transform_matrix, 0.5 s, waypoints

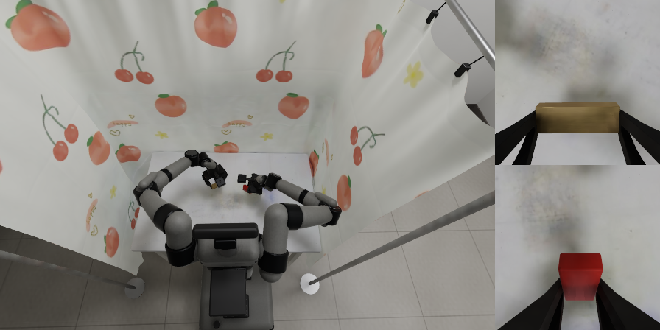R 384 -83 88, 6 45 -89, 99 -11 1, 28. L 406 85 117, -27 -14 -95, -47 88 0, 71. Camera -199 -46 1370, 50 -2 -87, -2 -100 1
right matrix: 0.093 0.994 0.063 0.384 0.889 -0.112 0.445 -0.083 0.449 0.014 -0.893 0.088; gripper: 0.028
left matrix: -0.840 -0.468 -0.272 0.406 -0.445 0.884 -0.145 0.085 0.308 0.000 -0.951 0.117; gripper: 0.071

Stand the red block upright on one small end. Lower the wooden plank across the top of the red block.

right matrix: 0.429 0.806 0.408 0.396 0.593 -0.592 0.546 -0.059 0.681 0.007 -0.732 0.074; gripper: 0.018
left matrix: -0.840 -0.468 -0.275 0.406 -0.446 0.884 -0.143 0.085 0.310 0.003 -0.951 0.116; gripper: 0.061
